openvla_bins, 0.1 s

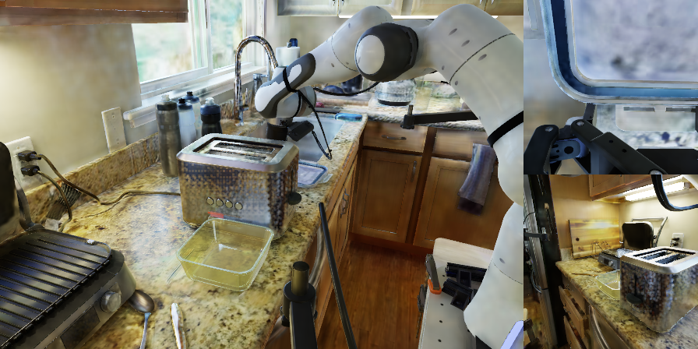R 34 -25 1228, -13 88 46, -48 36 -80, 88. Camera 482, 0 -91 -41

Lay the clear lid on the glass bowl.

136 130 124 129 131 130 255
